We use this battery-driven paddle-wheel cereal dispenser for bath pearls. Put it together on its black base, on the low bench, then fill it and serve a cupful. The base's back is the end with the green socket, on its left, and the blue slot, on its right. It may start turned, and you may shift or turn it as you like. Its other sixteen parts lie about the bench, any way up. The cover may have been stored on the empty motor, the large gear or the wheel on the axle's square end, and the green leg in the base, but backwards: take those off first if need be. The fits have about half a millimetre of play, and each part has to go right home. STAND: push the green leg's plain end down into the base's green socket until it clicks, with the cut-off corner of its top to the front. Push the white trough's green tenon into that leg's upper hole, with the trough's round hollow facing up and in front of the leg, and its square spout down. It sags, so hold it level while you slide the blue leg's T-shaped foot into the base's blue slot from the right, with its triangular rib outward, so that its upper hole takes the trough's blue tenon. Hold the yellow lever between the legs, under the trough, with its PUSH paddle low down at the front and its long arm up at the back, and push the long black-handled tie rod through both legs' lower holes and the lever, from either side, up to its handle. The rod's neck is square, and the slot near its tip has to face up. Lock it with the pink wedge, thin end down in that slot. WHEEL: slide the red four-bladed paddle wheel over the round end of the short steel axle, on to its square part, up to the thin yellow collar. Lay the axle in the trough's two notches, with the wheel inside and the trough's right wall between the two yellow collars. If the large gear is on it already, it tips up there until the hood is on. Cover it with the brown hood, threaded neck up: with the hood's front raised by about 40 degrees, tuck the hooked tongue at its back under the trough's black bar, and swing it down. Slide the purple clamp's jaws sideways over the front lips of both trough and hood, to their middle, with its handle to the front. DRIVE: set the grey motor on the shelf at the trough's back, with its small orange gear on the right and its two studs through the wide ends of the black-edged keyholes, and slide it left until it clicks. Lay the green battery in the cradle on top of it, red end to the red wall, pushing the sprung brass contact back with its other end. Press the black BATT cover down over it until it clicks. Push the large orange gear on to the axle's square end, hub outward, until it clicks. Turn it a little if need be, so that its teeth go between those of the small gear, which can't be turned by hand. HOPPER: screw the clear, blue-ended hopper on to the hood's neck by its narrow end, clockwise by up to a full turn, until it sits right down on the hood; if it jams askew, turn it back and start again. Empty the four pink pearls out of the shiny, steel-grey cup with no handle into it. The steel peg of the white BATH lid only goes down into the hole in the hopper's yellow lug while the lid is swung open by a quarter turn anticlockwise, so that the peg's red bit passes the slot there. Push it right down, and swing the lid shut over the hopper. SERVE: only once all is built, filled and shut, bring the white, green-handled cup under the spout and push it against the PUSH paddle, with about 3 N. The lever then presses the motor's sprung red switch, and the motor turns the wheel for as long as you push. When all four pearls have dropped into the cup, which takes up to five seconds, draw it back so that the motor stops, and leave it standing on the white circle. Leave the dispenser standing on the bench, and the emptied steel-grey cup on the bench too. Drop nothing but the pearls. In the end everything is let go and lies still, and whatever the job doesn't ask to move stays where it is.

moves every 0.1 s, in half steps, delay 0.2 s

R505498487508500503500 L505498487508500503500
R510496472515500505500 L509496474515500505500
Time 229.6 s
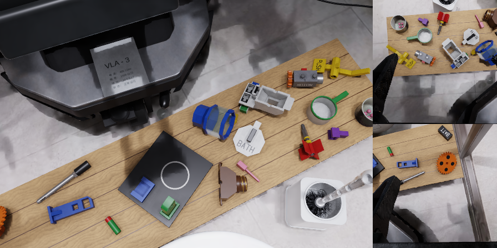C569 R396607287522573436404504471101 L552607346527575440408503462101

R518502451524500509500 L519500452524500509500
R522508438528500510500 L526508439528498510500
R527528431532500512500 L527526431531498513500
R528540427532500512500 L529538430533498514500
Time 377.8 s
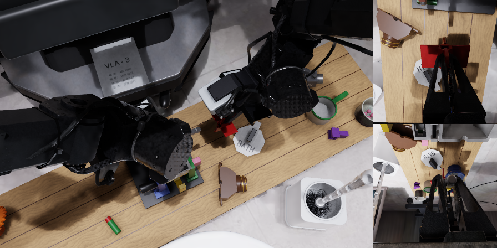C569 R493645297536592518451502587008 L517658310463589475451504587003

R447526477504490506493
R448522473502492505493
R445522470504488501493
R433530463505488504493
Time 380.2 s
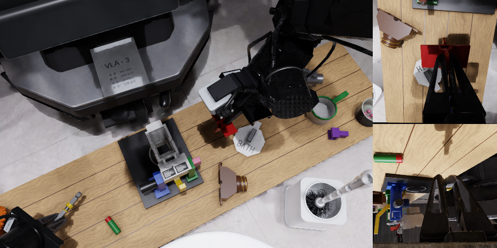C569 R438677268528582550417494556008 L517658310463589475451504587003

R483536489503500492493
R486526491502500494493
R491520490502500494493
R491516490
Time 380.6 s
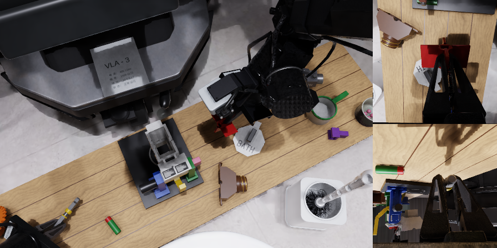C569 R436683265533579552416499554008 L517658310463589475451504587003

R495516492
R498518495
R499518497
R499516497
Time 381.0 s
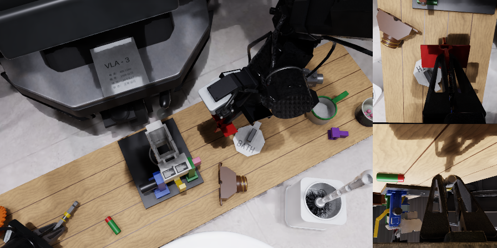C569 R435686264534578552416500554008 L517658310463589475451504587003

R499508497
R499504497
hold
hold
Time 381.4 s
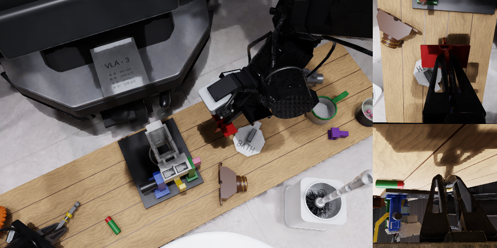C569 R435688264534578553416500554008 L517658310463589475451504587003

hold
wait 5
R498504499
R496510499
R496512499504500501493
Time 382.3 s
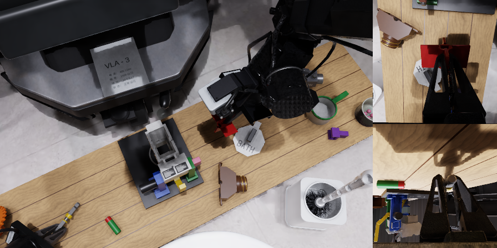C569 R435688264535578552416501555008 L517658310463589475451504587003

R496514501
R498508499
hold
hold
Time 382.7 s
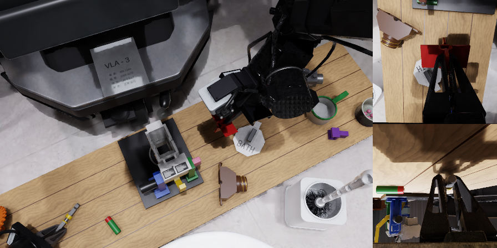C569 R435690264534577554416500554008 L517658310463589475451504587003

hold
R498502499502500501523
R498500499502500501523
R501500498500500500517
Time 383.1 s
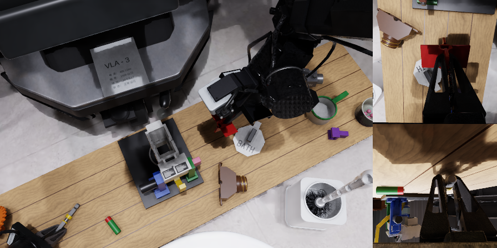C569 R434691264534577554416499555010 L517658310463589475451504587003

hold
hold
hold
hold
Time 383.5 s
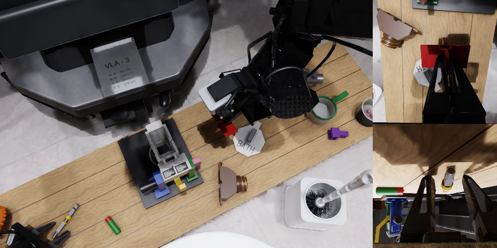C569 R434691264534577554416499554029 L517658310463589475451504587003

R497488497
R494474494
R490452486
R488438481
R491458484
R496482494
R499498504
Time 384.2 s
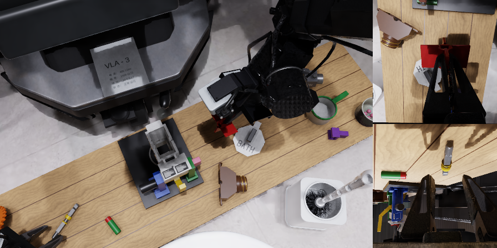C569 R433682260534577553416500554029 L517658310463589475451504587003

R498500506
R499500504
R499500504
hold
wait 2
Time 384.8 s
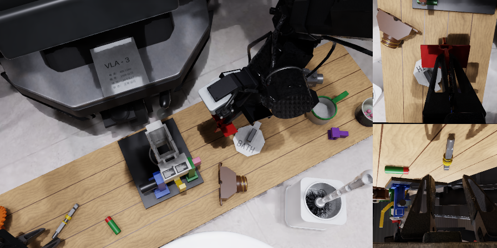C569 R433681260535577553416500554029 L517658310463589475451504587003

hold
R504502506491492512506
R510502512486486522506
R523496523476480532512
R527494525467476537510
R529492532461476537515
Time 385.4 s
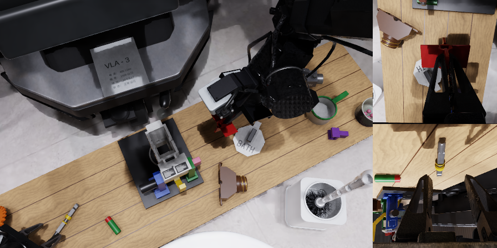C569 R432682262521584550414492550036 L517658310463589475451504587003

R527496531457480536510
R526498539456484533514
R526500539453486530510
R524500539449490524514
